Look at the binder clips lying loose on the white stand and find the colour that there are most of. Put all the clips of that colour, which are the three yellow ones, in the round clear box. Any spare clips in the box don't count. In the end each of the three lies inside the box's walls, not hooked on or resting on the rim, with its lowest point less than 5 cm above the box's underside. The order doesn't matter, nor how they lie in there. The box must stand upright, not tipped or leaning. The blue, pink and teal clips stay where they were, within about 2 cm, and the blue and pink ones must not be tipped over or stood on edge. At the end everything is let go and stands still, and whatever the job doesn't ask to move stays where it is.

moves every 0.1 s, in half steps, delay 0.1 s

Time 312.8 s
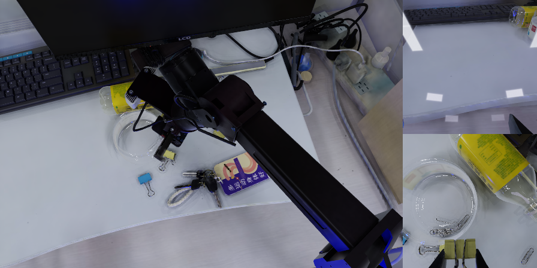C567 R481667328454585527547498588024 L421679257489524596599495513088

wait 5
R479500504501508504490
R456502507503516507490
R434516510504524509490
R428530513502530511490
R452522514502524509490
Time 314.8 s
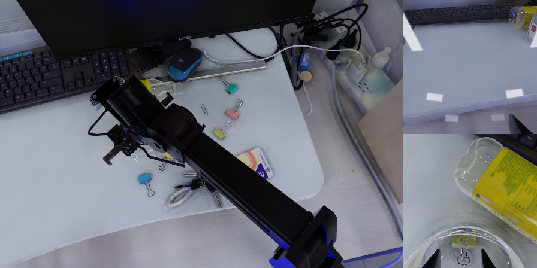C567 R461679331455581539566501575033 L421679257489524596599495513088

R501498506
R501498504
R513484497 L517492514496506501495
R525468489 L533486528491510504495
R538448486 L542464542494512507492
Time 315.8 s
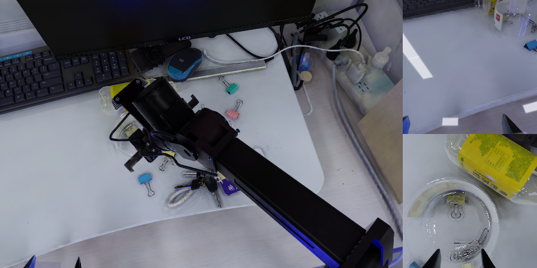C567 R474670325457581539568501573033 L436677268504539592600500495076

R542476495 L532472540499510504500
R544480495502506502500 L535476538499510504495
R555486490502508500500 L547480547495514505495
R568478488502512500500 L558480555492516507500
R546478498503510503500 L539482537495510503500
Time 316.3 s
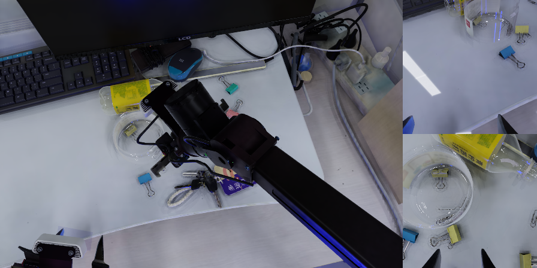C567 R489665320459582541572501570033 L448675279514548587598504482070

R546486498502510500507 L537488535493512505494
R555492493500512500507 L547490545491514504494
R568486490500514500500 L560490554490518506500
R547488498502510500500 L539490535495512505500
R543492499502510500508 L538492533495512505495
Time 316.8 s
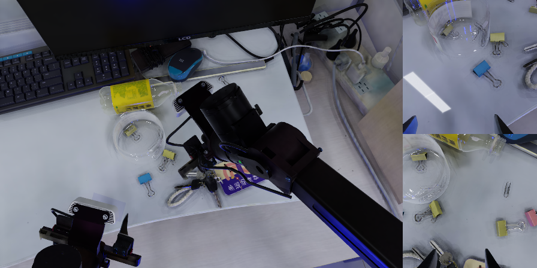C567 R501662319463581545578501563039 L459675288521556580596505471064

R550496495500510500508 L548492543491516504495
R561490493500512500500 L560492554489520504500
R542492497500508500500 L541494536493514503500
R538498496500508500507 L540498533493512505495
R544502493500508498507 L548496543490514506495
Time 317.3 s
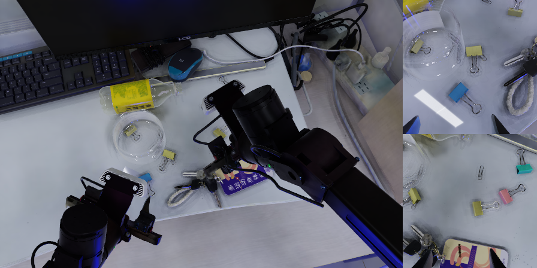C567 R511661317466582547582501558048 L468675297528563573592505461059

R555496493500510500500 L560496552490518506500
R537496498500508500500 L540496531493514505500
R533498497500506500508 L540498531493514505494
R536502494500506498508 L548498543490516506494
R546498494500508500500 L559500550489520506500
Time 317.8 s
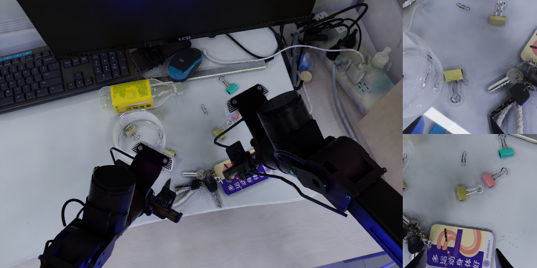C567 R521660315470582548585501552060 L480677308534571562586505449050

R531500497 L537500528493512505500
R529502496498506498507 L537500527493512505495
R534502493498506498507 L548498541491516504495
R536500494498506498500 L549500539491516504500
R536500496500506500508 L541502529491514504494
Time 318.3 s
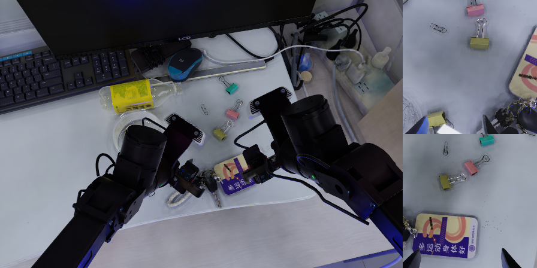C567 R530660314473583550588501547067 L491679317538577551579502439045

R532504495500504500508 L537500527491514504494
R528502496500504500505 L535498526493512505500
R515500499 L522498513495508503500
R513502497500500498507 L516496510496506501500
R513504497498500498507 L517492514498506502500
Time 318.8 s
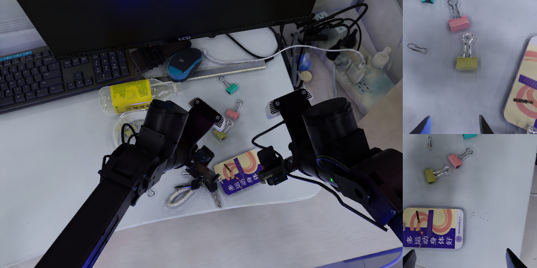C567 R535660313475583550590501544077 L497680322539581543574500433040

R515502497 L517494514498506502500
R513502499500502500500 L516496510498506502500
R511502498 L513494507
R511502498500500500508 L512492509500504500500
R511500498500500500508 L514492511500504500500
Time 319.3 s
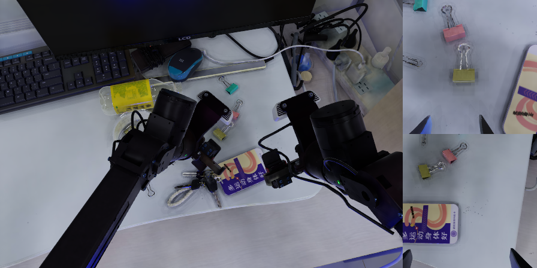C567 R538660312476583550591501542083 L500681325540583540572499430040

R511500498500500500505 L514494509498506502500
R509504498 L511494505
R504504499 L506494499
L502490498
L502488500
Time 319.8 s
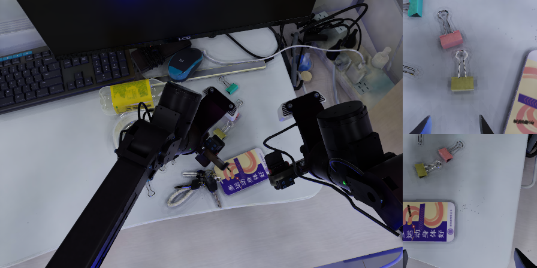C567 R539660312476583551591501541087 L502681326540584537570498429040

L504488501
L504488501
L504488501
L504488501
L503488503
L502490502
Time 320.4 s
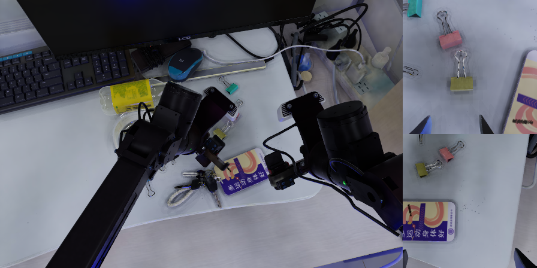C567 R539660312476583551591501542087 L502681326540584537570498429040

L502492502
L502496500
L500494500
L500494500
L502494502
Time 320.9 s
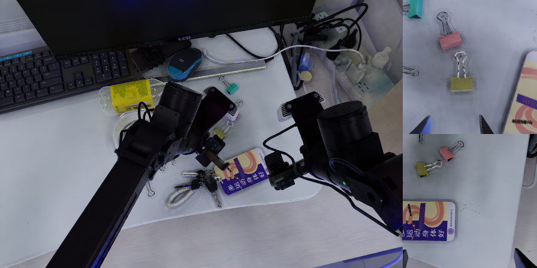C567 R539660312476583550591501542087 L502681326540584537570498429040

L502492502
L502492502
L502492502
L502492502
L502492502
L502492502
L502492502
L502494502
L502494500
L500496500
L500496500
L500494502
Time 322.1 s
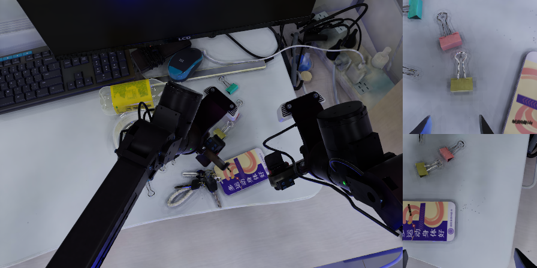C567 R539660312476583550591501542087 L502681326540584537570499429040

L500492502
L500494500
hold
hold
L500494502
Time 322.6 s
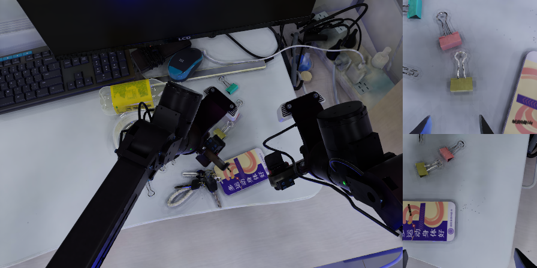C567 R539660312476583550591501542087 L502681326540584537570499429040

L500494502
L509508506502498498500
L518522512
L523534517502496498500
L520542519500494500500
L514536519500494500500
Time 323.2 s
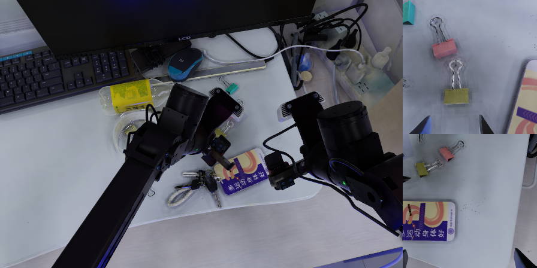C567 R539660312476583550591501542087 L506685328541583538570498429040

L510526519
L507520514
L504516511
L501512506
L499510504
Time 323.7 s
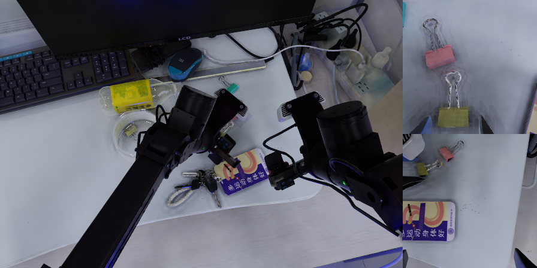C567 R539660312476583550591501542087 L508690330541583539571498429040

L499510504500498502461
L497506503500498502461
L498506502500498502475
L496508499499498504477
L496486499502498500477
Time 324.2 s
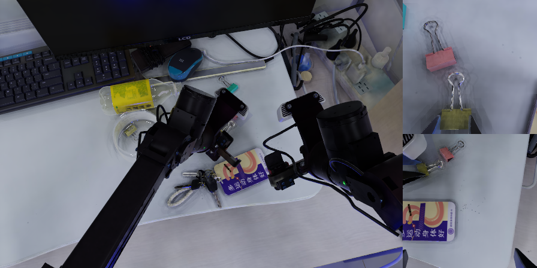C567 R539660312476583550591501542087 L508690331541582539571499430024

L498466500506498499477
L484444499504492499490
L469430499504486499490
L446440496498480502490
L431452497495476505490
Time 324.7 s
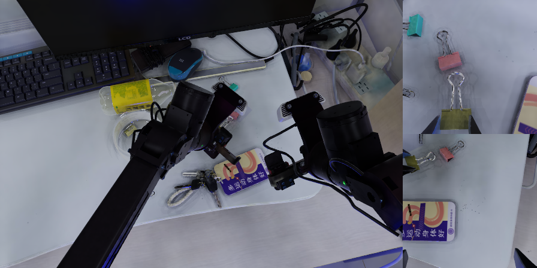C567 R539660312476583550591501542087 L506681330540581543573499432024

L427468496492476507490
L433472496493478505490
L442474495495480503490
L452478496495482503490
L468488497495488503490
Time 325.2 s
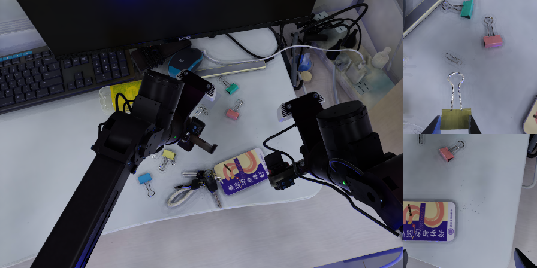C567 R539660312476583550591501542087 L491672330531584545584499446024

L472490496495490503490
L472490498497492503490
L472490498497490503490
L473486500500490502490
L478486499500492502490
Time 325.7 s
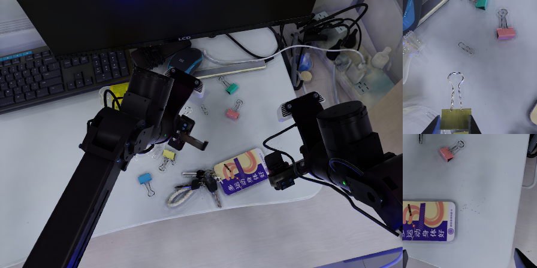C567 R539660312476583550591501542087 L486670329528585545586498450024

L476486499500492502490
L472488498497490503490
L480488500500492502490
L488494499
L492500500
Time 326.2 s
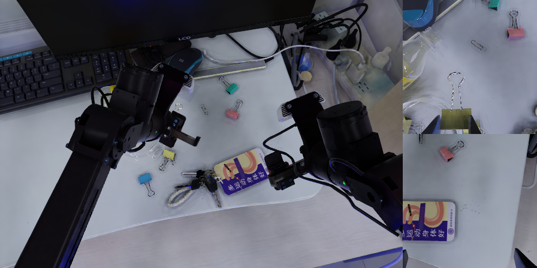C567 R539660312476583550591501542087 L483668329526585545588498453024

L495496503
L495496503
L496498501
L496500501
L496498501
L496498501
L494500501
L494498501
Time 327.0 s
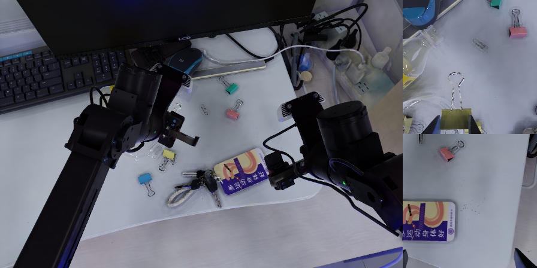C567 R539660312476583550591501542087 L482668329526586545588498453024

L495498503
L495496503
L495496503
L495498503
L495498503
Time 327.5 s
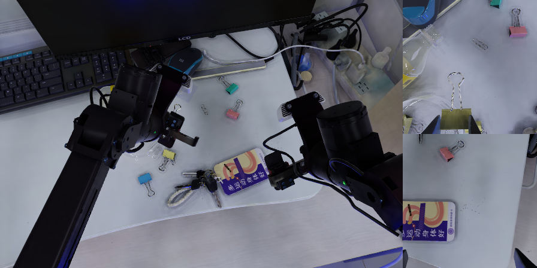C567 R539660312476583550591501542087 L482668329526586545588498453024

L496498501
L494500501
L496500501
L495498503
L495496503
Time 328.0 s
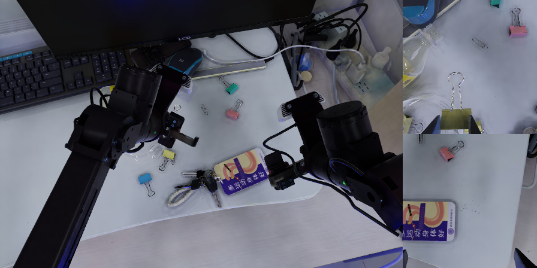C567 R539660312476583550591501542087 L482668329526585545588498453024

L496500501
L494502501
L494502501
L496500501
L496500501
L496498501
L496500501
L496500501
L476500499497488503490
L456500495495480505490
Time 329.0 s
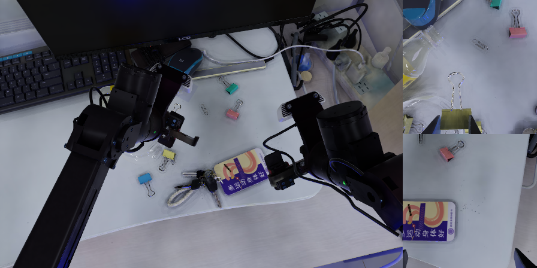C567 R539660312476583550591501542087 L482668329525586545589498454024

L440500485490470508490
L428498482486466509490
L434514482488474508490
L445530482490484506490
L466542495491492504490
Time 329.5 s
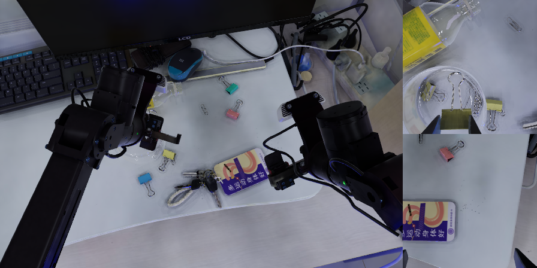C567 R539660312476583550591501542087 L469671324513591540596499471024

L482538508493496505490
L494538511490498506490
L496544507487500505490
L495534503487498505490
L494526501489498506490
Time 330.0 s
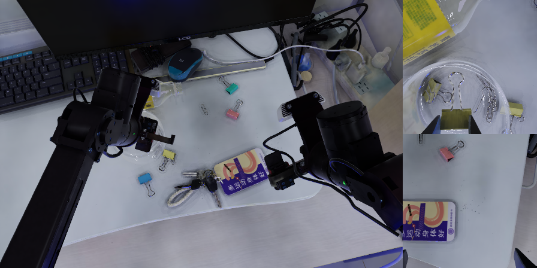C567 R539660312476583550591501542087 L468677327511593535596499472024

L495518497491498504514
L493512496493500503510
L493506496497500503508
L495506497
L495506497
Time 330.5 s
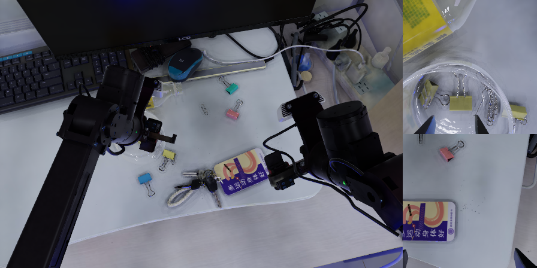C567 R539660312476583550591501542087 L468680327510595531596499472034

L496500501
L493478494503500503500
L492460488505500505500
L500436473510504510484
L509422461513506517484
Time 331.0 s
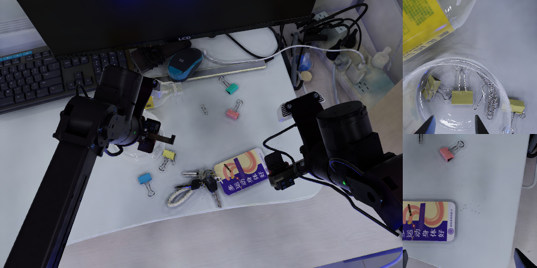C567 R539660312476583550591501542087 L467676325509594533596501472030

L528432455512508519474
L538454455508506518482
L525482469503502515494
L526506475501500515500
L529522478501500516500
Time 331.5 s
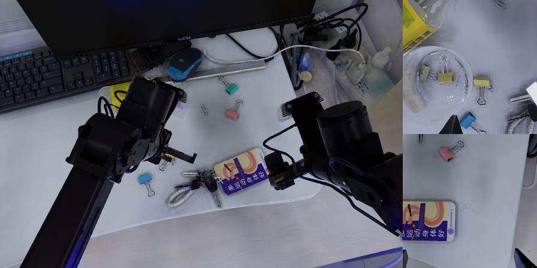C567 R539660312476583550591501542087 L476665316502592540593514465000

L523516487503500513500
L519522496504502511500
L507526504504500511500
L503530505503498513500
L501520504502498509500
